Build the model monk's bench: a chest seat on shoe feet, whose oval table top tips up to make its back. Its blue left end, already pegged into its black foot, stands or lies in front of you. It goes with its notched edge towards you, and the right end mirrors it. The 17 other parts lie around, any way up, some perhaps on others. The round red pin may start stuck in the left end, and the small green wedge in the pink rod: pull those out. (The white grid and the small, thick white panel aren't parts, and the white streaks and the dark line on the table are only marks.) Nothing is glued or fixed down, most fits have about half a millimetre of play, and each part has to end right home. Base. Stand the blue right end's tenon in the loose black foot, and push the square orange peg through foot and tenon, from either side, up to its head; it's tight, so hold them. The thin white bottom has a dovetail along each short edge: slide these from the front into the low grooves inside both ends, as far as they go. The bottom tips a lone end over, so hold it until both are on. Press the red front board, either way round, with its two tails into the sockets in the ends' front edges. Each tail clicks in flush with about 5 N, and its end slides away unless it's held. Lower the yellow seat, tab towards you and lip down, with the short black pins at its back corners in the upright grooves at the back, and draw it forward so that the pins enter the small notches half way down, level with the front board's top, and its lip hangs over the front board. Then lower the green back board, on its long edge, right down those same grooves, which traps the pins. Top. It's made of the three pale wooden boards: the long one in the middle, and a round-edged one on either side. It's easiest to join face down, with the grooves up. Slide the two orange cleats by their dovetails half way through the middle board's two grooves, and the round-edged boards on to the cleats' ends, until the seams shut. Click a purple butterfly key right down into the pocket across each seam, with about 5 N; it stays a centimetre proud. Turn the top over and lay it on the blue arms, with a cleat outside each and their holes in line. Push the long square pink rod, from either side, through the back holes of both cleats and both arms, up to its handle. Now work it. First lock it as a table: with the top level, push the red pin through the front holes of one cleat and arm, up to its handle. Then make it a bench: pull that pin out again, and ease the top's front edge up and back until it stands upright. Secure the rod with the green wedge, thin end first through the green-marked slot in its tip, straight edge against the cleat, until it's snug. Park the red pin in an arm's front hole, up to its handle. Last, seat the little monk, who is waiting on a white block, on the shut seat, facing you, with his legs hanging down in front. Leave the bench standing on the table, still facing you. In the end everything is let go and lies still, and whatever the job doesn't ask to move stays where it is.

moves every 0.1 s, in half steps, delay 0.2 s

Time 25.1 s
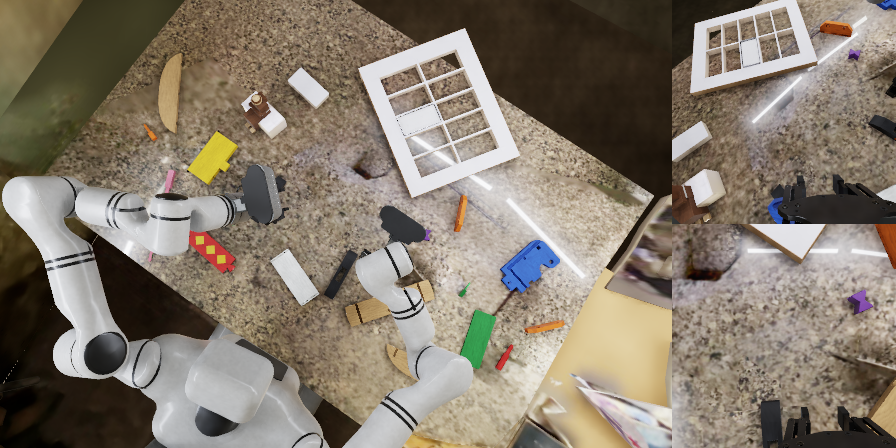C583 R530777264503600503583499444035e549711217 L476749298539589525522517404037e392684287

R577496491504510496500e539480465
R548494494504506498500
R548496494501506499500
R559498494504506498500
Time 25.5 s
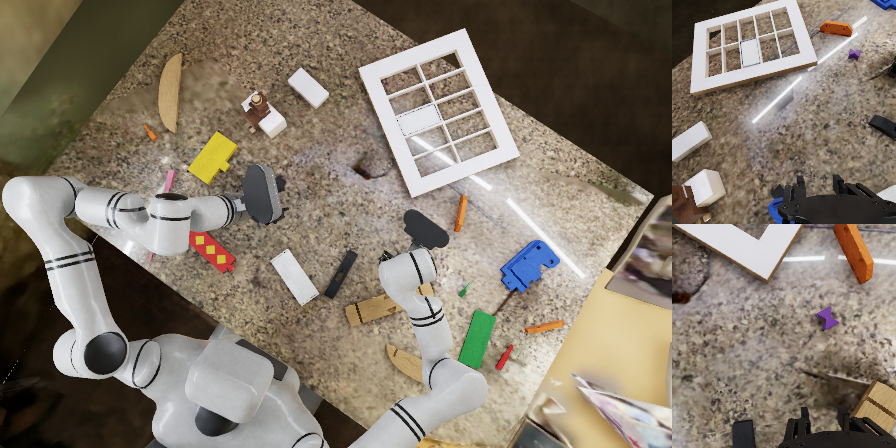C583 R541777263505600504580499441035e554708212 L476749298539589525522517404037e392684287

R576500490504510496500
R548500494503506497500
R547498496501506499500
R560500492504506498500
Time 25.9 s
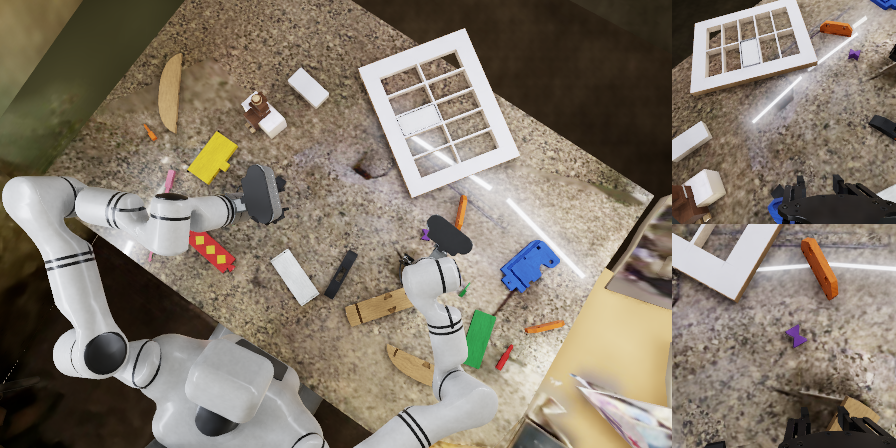C583 R552777261507600506578498438035e558707207 L476749298539589525522517404037e392684287

R576500487505510497500
R548500492503506497500
R548500492503506497500
R560502492504506498500
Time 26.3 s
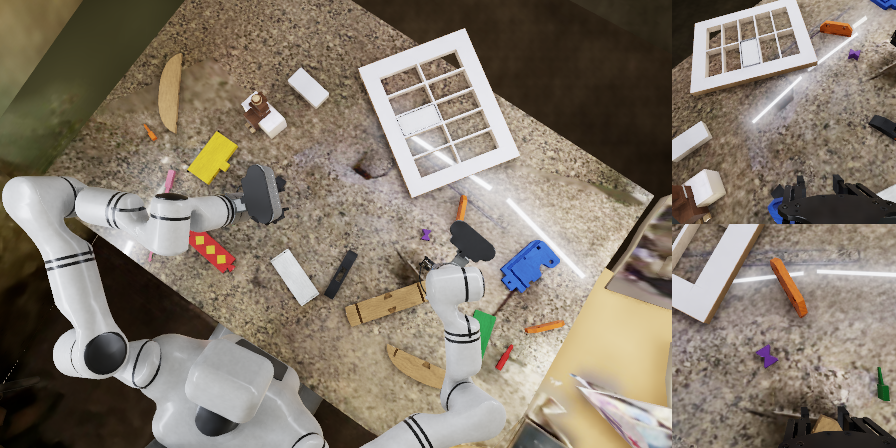C583 R564777260508599508576499435035e561707202 L476749298539589525522517404037e392684287

R577502486504510496500
R545500492503506497500
R545500492503506497500
R559500491504506498500
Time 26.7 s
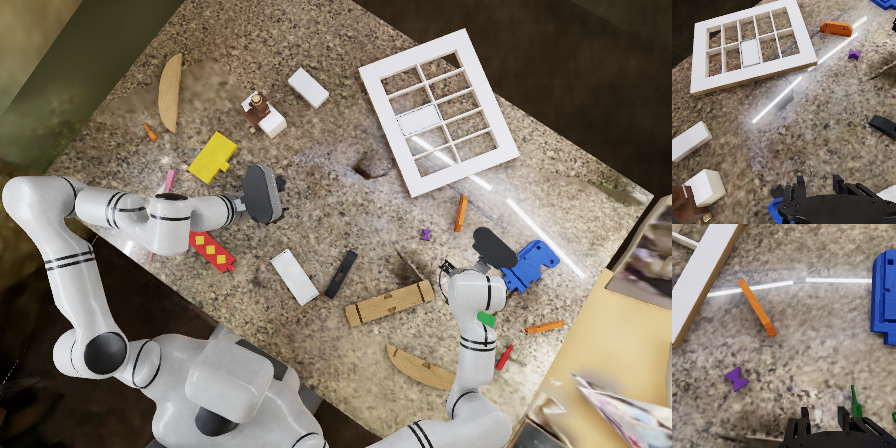C583 R575778258511599510573499432035e563706198 L476749298539589525522517404037e392684287

R577502483504510496500
R546500490503506497500
R545500492504506498500
R559500491505506497500
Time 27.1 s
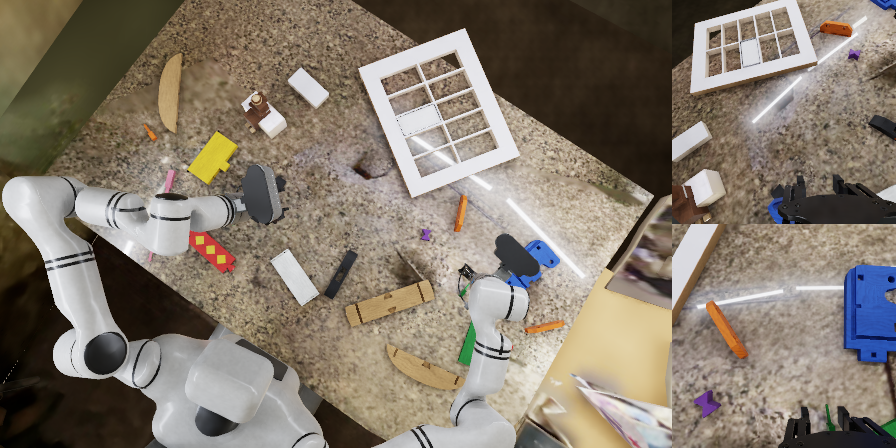C583 R586778256513598511571499429035e564706195 L476749298539589525522517404037e392684287

R570502482504510496500
R545500489503506497500
R536500492504504498500
R535500494504504498500
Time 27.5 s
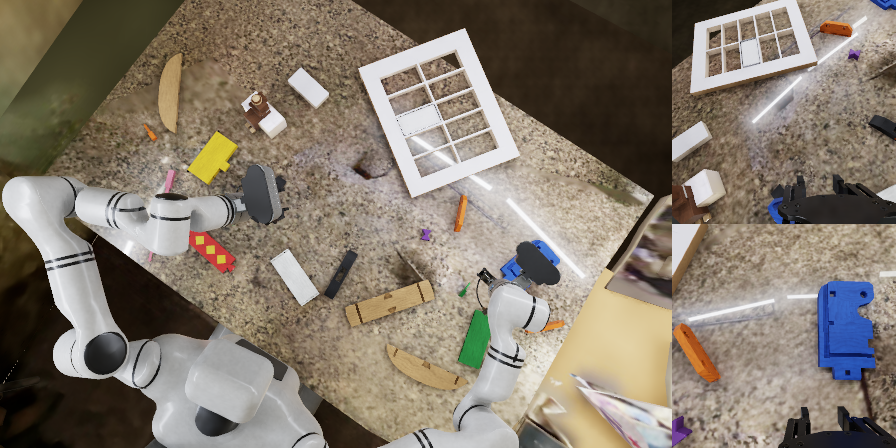C583 R597779254516598513568499427035e565705193 L476749298539589525522517404037e392684287

R535500491503506497500
R528498496
R522498496501502499500
R518498498503504500500
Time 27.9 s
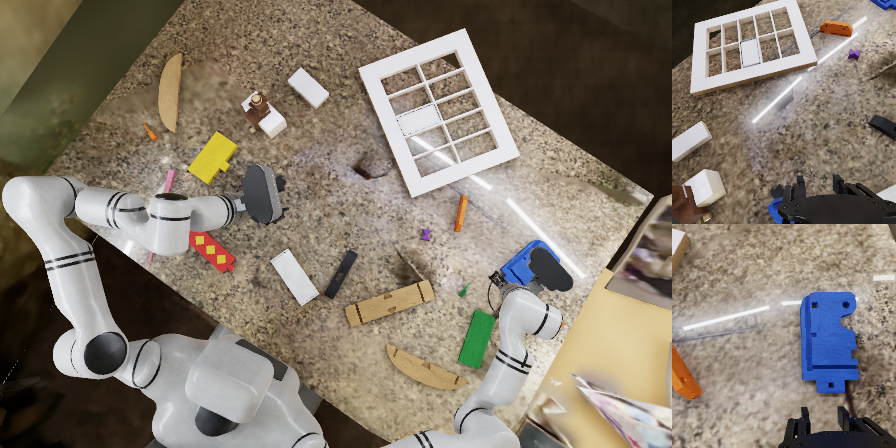C583 R604779252518597515566499425035e566705192 L476749298539589525522517404037e392684287

R516496501
R514496499503502497500
R514496499
R514498496
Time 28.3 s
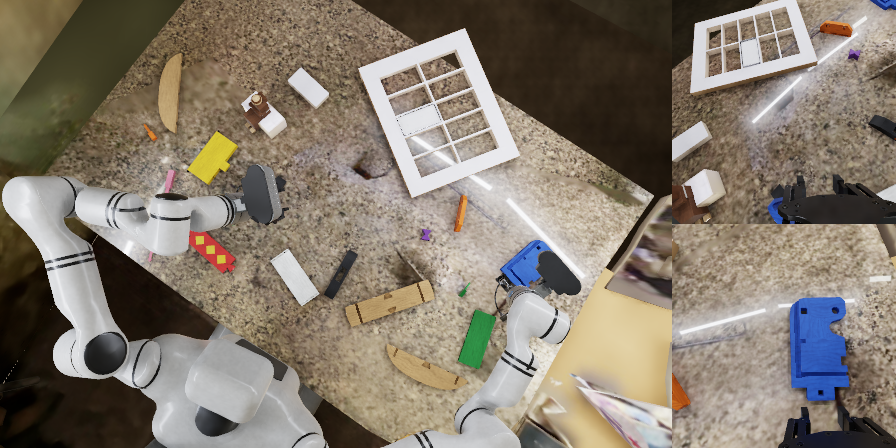C583 R607780251518597515565500424035e566704192 L476749298539589525522517404037e392684287

R511498497
R504498501
R502496504
R500496503
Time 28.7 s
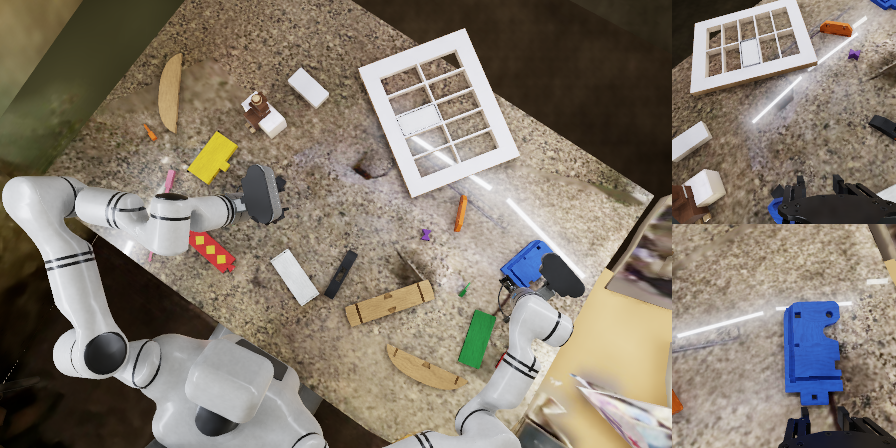C583 R609780250519597516565499424035e566704192 L476749298539589525522517404037e392684287

R500496503
R500496503
R500496503
R500496503
R500496503
R500498503
R500498503
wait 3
R500504503501500501514
R500510503501500501514
R499512501500500500509
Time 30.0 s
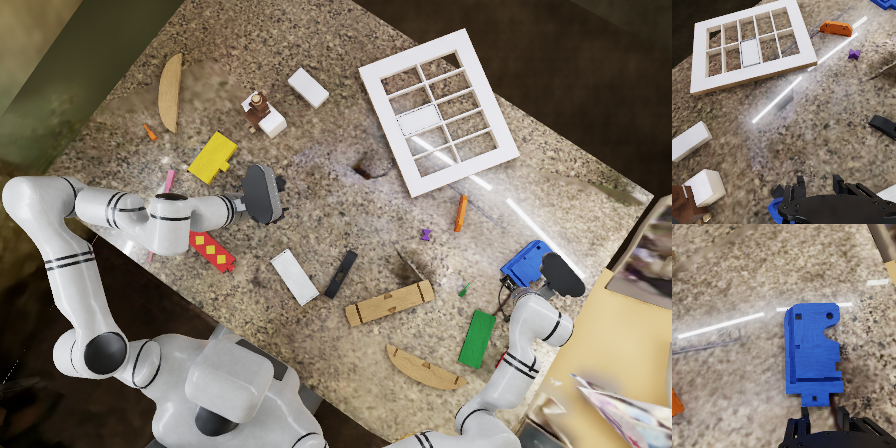C583 R610780251519597516565500424037e566704192 L476749298539589525522517404037e392684287

R500514500
R501516499
R501516499
R501516499
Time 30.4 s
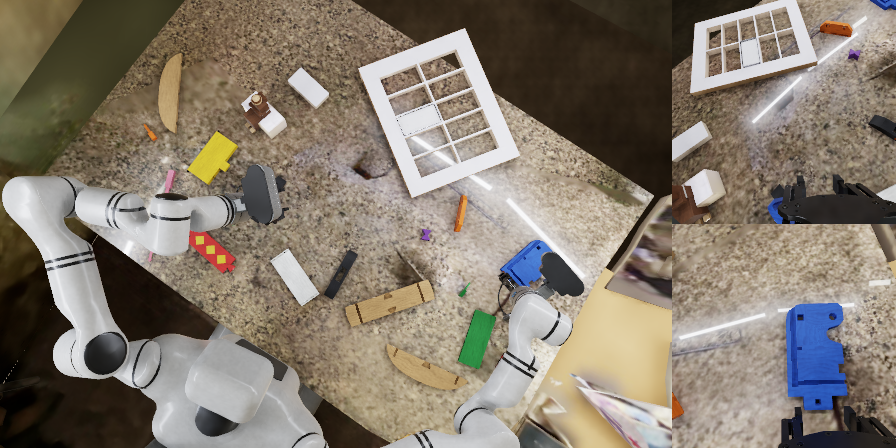C583 R610781252519597517565500424049e566705193 L476749298539589525522517404037e392684287

R501516499
R499514499
R500514500
R503516500
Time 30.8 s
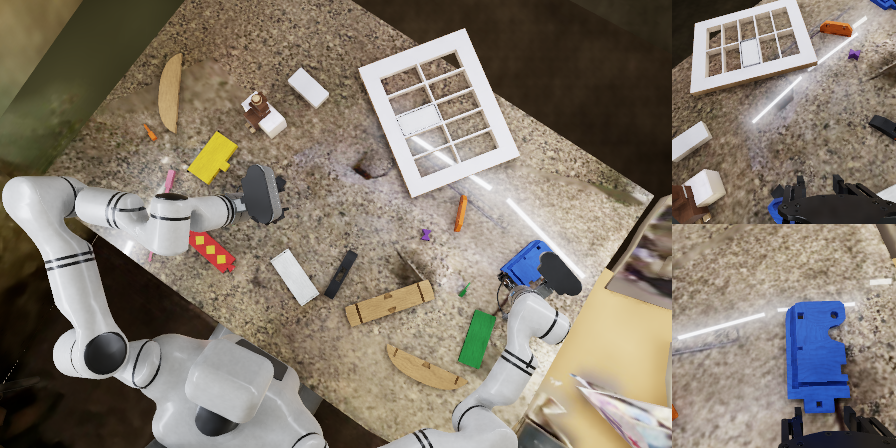C583 R610784252519597517565500424049e565706193 L476749298539589525522517404037e392684287

R501514501
R500512503
R501514501
R500512500
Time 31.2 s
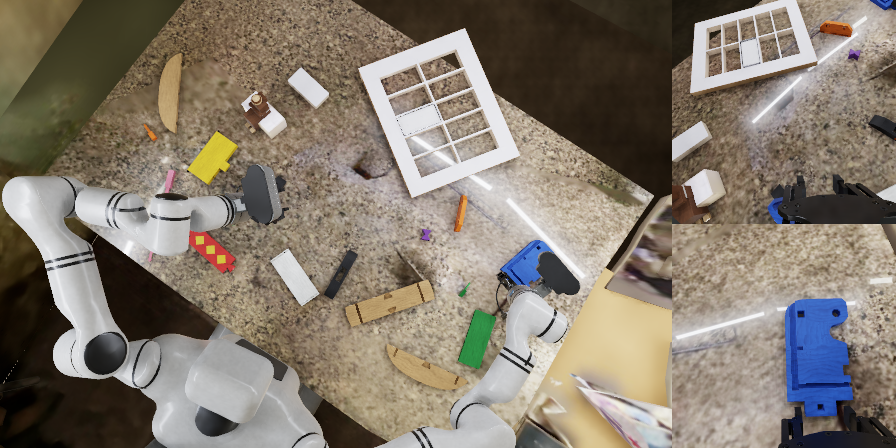C583 R610787252519597517564500424049e565707194 L476749298539589525522517404037e392684287

R500512500
R501514501
R501514501
R500508500
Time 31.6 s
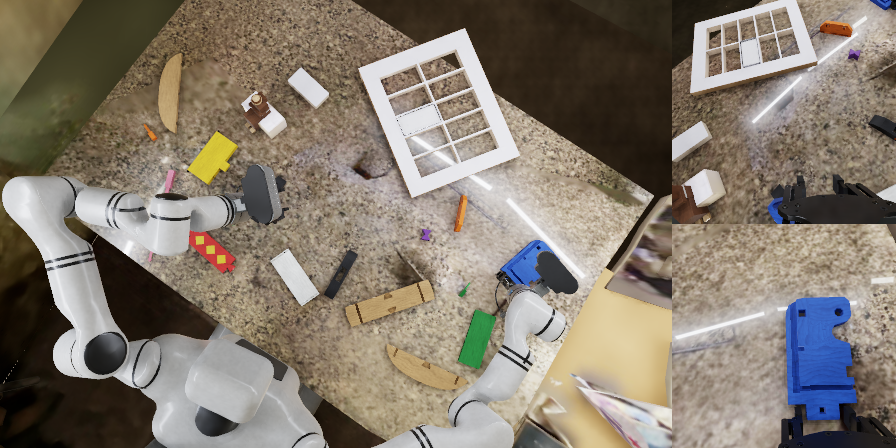C583 R611789252519597517564500424049e564708195 L476749298539589525522517404037e392684287

hold
hold
hold
R500502500501498499460
R500502500501498499460
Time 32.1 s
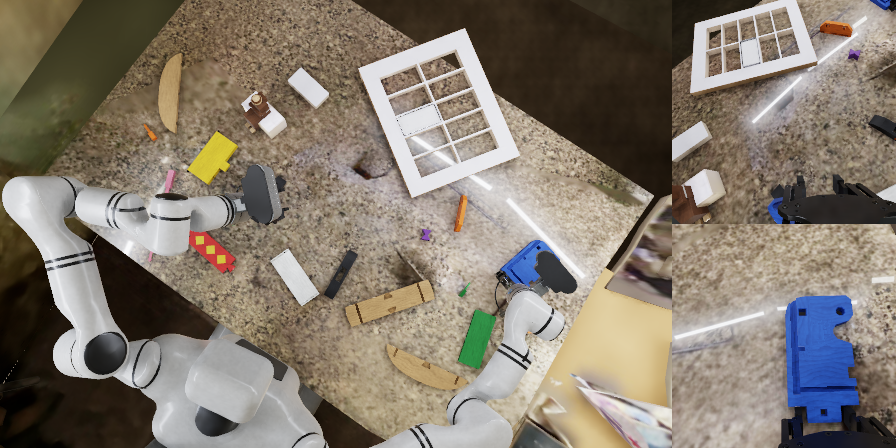C583 R611790253519597517564500424049e564709195 L476749298539589525522517404037e392684287

R501500499500500500464
R501500499500502500465
R501500499500502500465
R501500499500500500465
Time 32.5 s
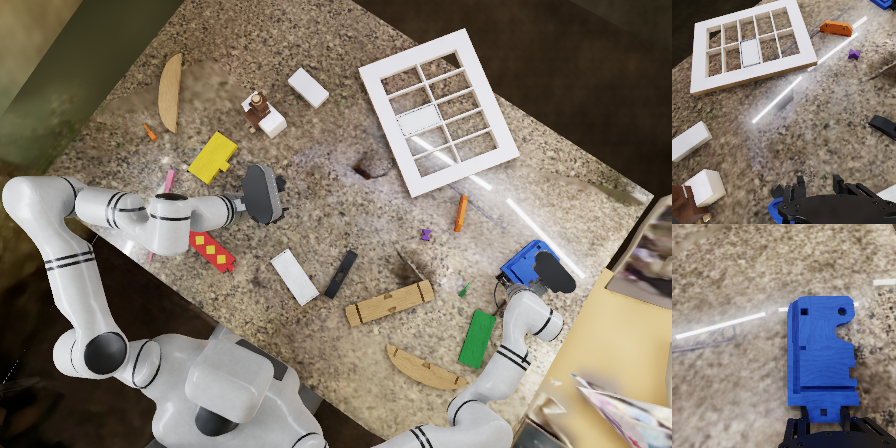C583 R611790253520597517565500424036e564709195 L476749298539589525522517404037e392684287

hold
hold
hold
hold
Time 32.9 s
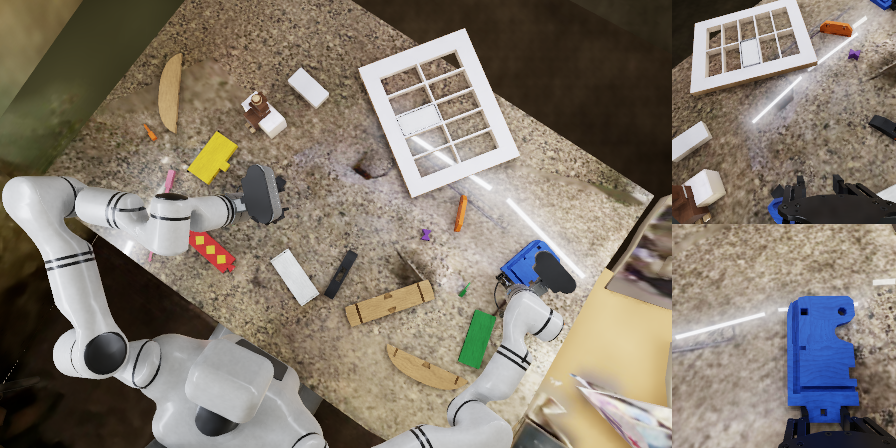C583 R611790253520597517565500424036e564709194 L476749298539589525522517404037e392684287

R501474499 L520496483491506498488
R501448499 L539492465484512497488
R497438500508490494490 L551488457483512495493
R491444495515478489490 L551488455484514497500
R486466471515472486490 L551490455483514498500
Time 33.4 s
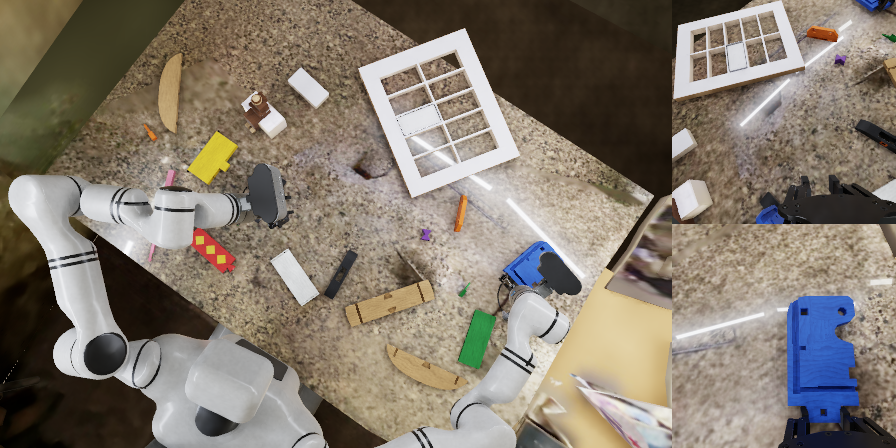C583 R611784253520596519566501425036e565707191 L481748294541590516517510402026e395685288

R484476464516472485490 L551490455481514497500
R475486462519472485490 L550490453483514495500
R471490458520472483490 L548490455483514495500
R465496452517474483490 L548488455484514497500
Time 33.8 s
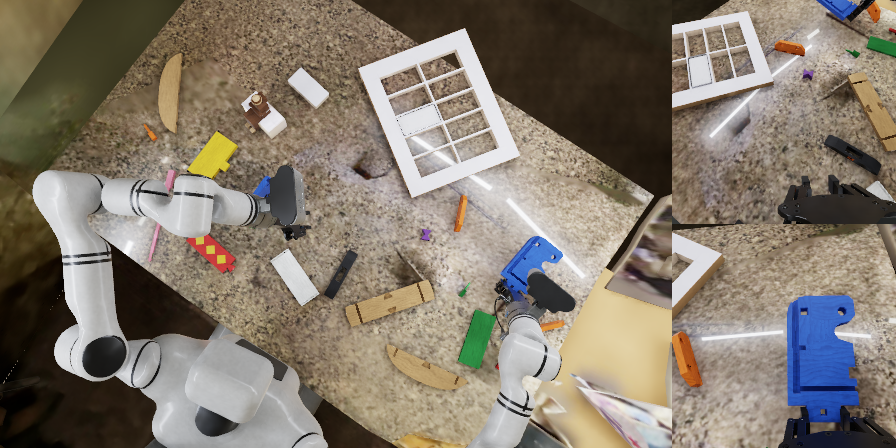C583 R607776250524591535580502440036e568709171 L491746285544590502507498400026e403686289

R461496454517474483490 L548488452483512498500
R456496453519474482490 L550488450481514497500
R452498455519476482490 L548490452483514495500
R445500454519476482490 L547490451483514495500
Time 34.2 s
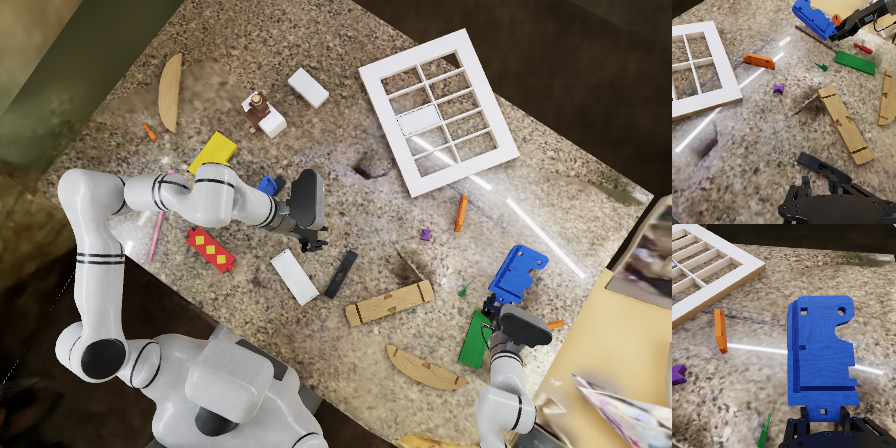C583 R599774242526581553591498459036e562712147 L500744276546588487497487401026e412688289

R442496457520476480490 L548490449483514495500
R438496455520480480490e400522416 L547490451483514495500
R437494460519482482490e397516426 L544492451484514497500
R459496474514492491490 L526496467490508499500
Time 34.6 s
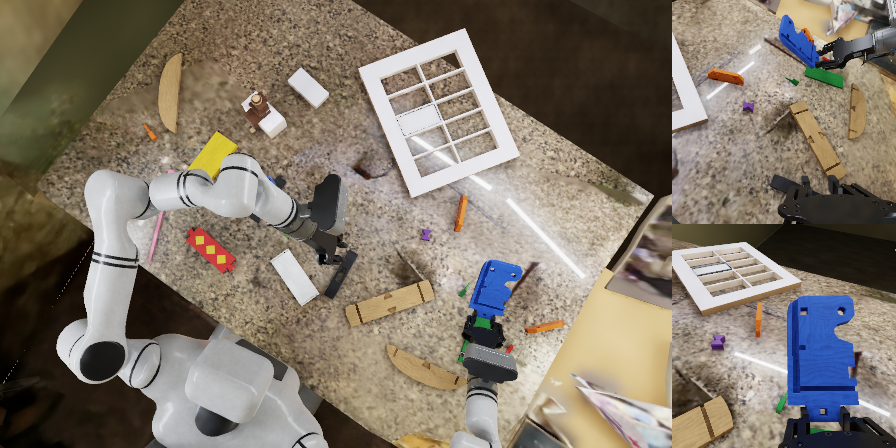C583 R588772234526568569596487477036e547716128 L510742268547584472487475404026e421690288

R459494477512494489490 L526494467490508499500
R442490478514486481490 L533492463487510496500
R451494480512490489490 L529494464489508498500
R456490480512494489490 L526496465489508498500
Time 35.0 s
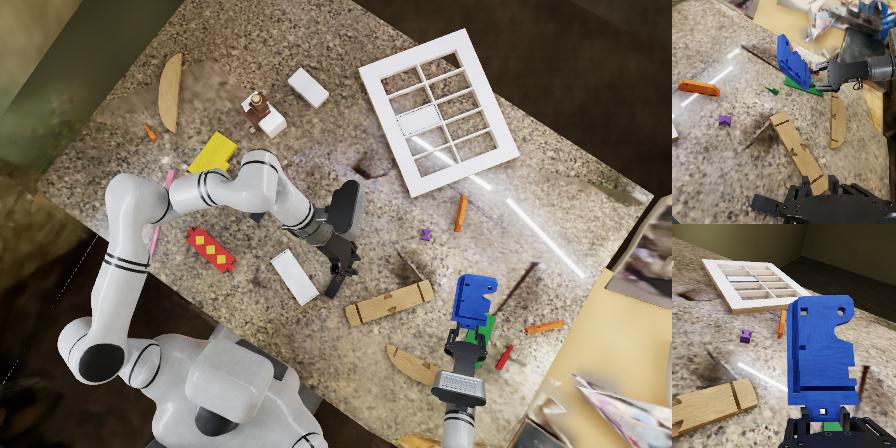C583 R578771228526558578596475487036e530718118 L516740261546580462480468407026e428692286

R442486481514488481490 L532492461487510496500
R445492483513492488490 L526494465489508498500
R448488483515496489490 L526496465489508498500
R444486485515492484490 L528494463490510496500
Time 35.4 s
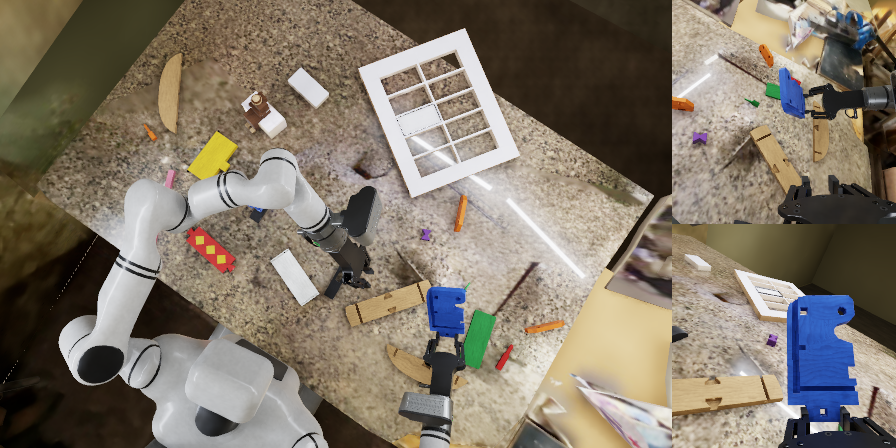C583 R567769224525548584592462494036e513719114 L522739254546576453474461412026e435693283

R445488486515494489490 L525496463489508498500
R473492492510500495490 L514498475493506499500
R478494494507498495490 L510500482496504499500
R473492494507496493490 L512496481496504499500
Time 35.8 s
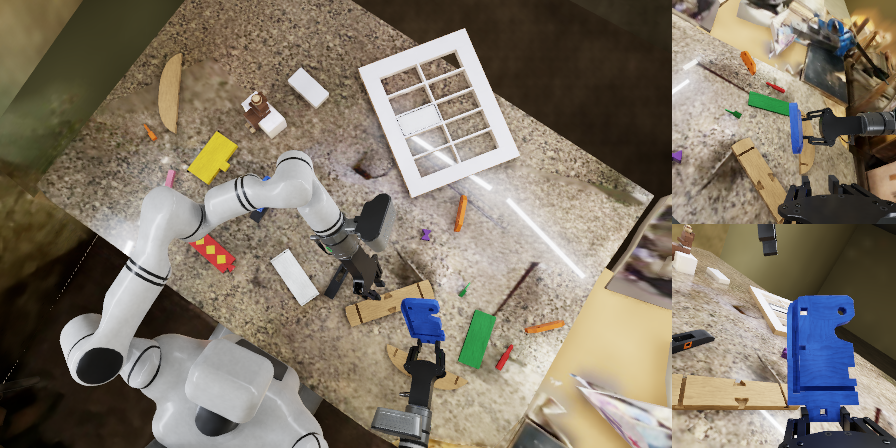C583 R557767221524538589588453496036e493726117 L527738249545571446468456416026e441693280

R471492493508496494490 L513496479496504499500
R477494496505498494490 L510498482496504499500
R484496497504498496490 L508498485
R483494498504498496490 L506498487497502500500
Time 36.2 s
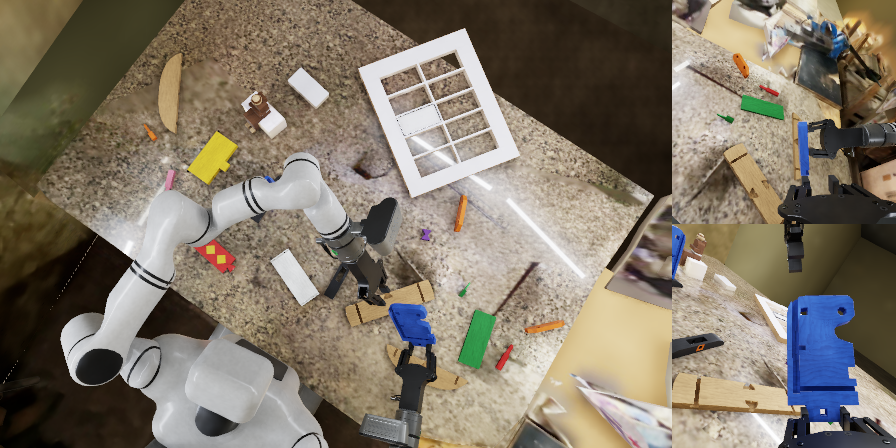C583 R552766220524534591585448497036e486727121 L529737246544569443466454418026e443693278

R486494498505498497490 L506498487496504499500
R486494498 L505500488
R486496498503498497490 L505500488
R487496499 L504498490
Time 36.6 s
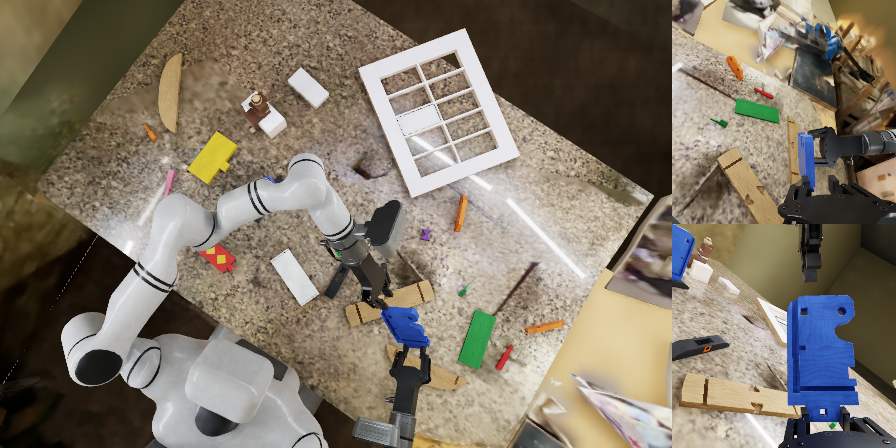C583 R549766219523531592583445497036e482727123 L531737244544568441464453419026e445693277

R494496500e501492493 L503498494
R499496501e505492491 L501498496
L501500496
L503500497
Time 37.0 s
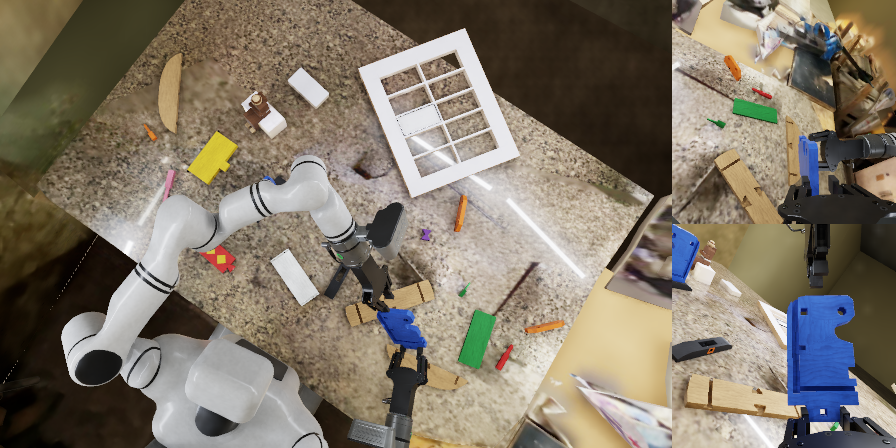C583 R547765218523530593583444497036e480727123 L531737243544568441464452420026e446693276

hold
hold
L498498496
L498498496
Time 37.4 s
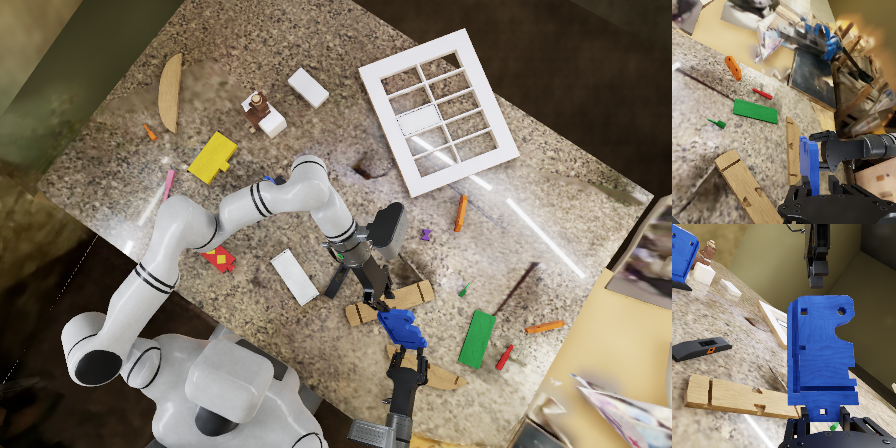C583 R547765218523530593583444497036e480726123 L531737243544567441464452420026e446693276

L500500497
hold
hold
L504504498
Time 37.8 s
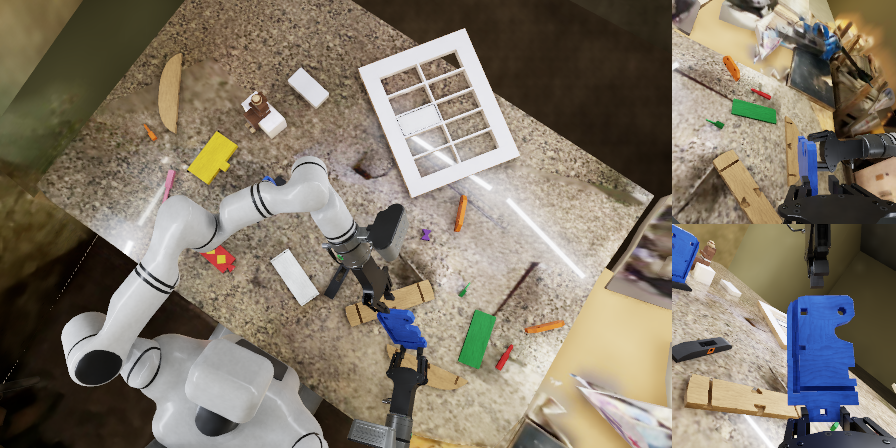C583 R547765218523530593583444497036e480726123 L531737242544567440464452420026e446693276

L508508494
L507508493
L505508491499502501500
L507510493
L505508491
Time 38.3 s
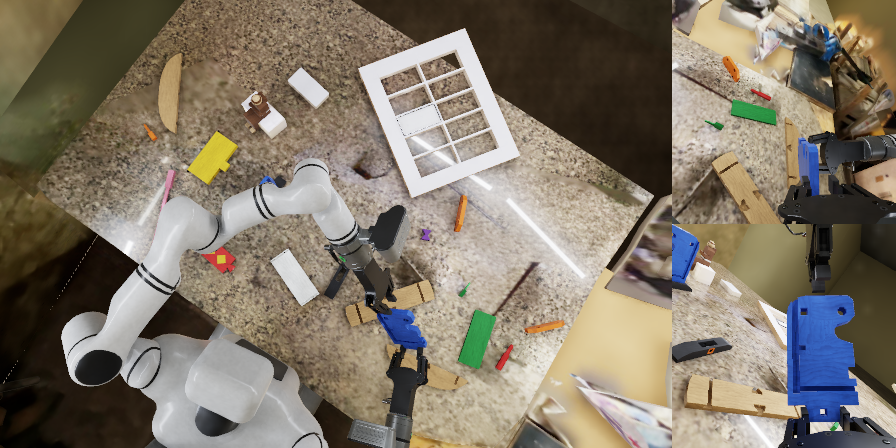C583 R547765218523530593583444497036e480726123 L532738242544567440464452420026e447694276

L505508491
L507510493501500501500
L505508494
L507508493
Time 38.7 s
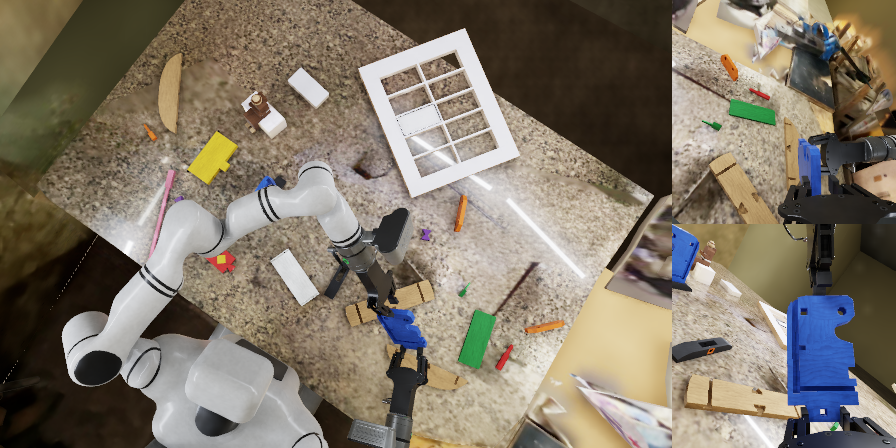C583 R547765218523530593583444497036e480726123 L534739240543567439464451420026e449694274

L507510493
L504512493
L504512493
L505512491
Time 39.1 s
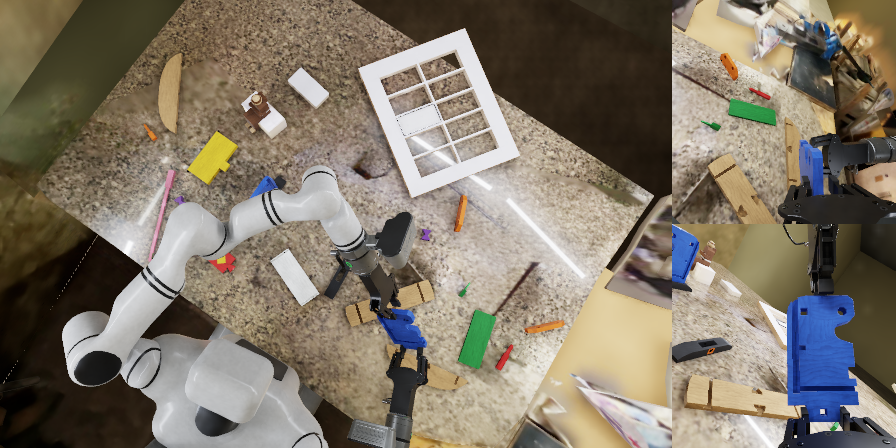C583 R547765218523530593583444497036e480726123 L535741239543567440464452420026e450695273

L504510493
L504510493
L504512493
L504512493
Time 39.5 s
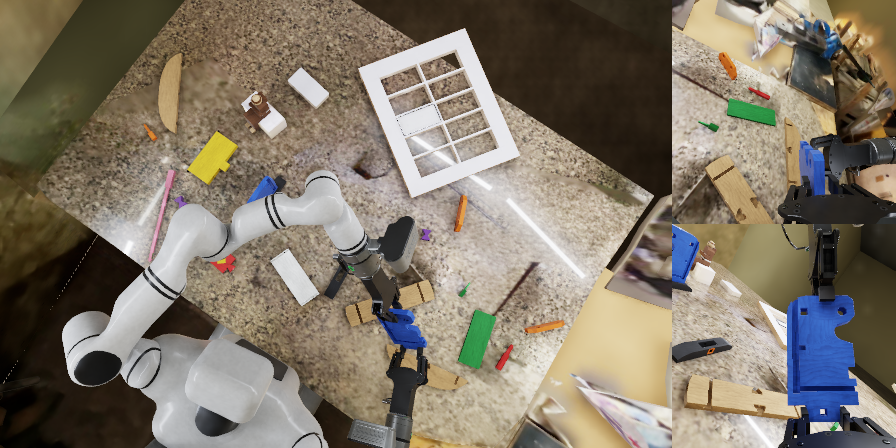C583 R547765218523530593583444497036e480726123 L536742237543567440464452420026e450696273

L501508496
L500504500
L499504501
hold
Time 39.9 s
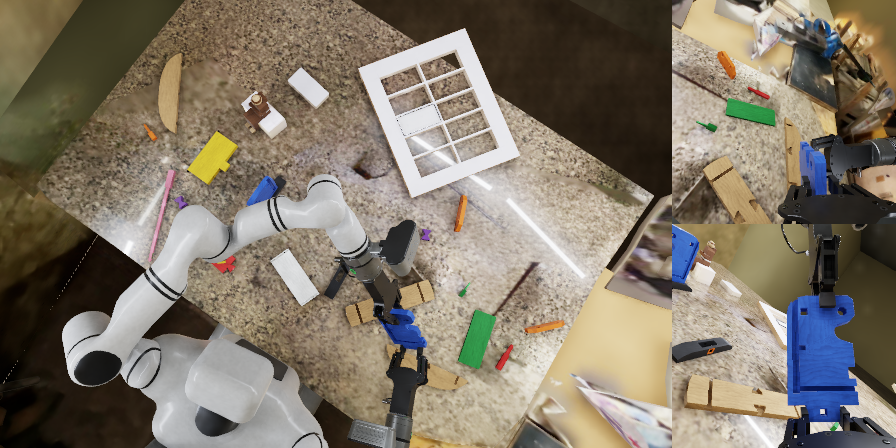C583 R547765218523530593583444497036e480726123 L537743236543567440464452420026e451696272

hold
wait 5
L500500500501500501474
L500500500500500500474
L500498500500500500486
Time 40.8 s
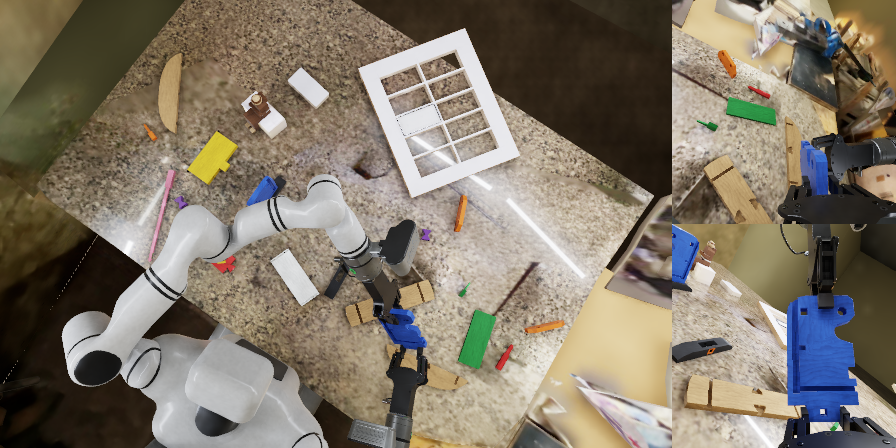C583 R547765218523530593583444497036e480726123 L537744236543568440464452420020e451696272

L500498500500500500489
L500498500500500500489
L500498500500500500489
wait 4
R500500500501500499514
R500500500501500499513
R500500500500500500511
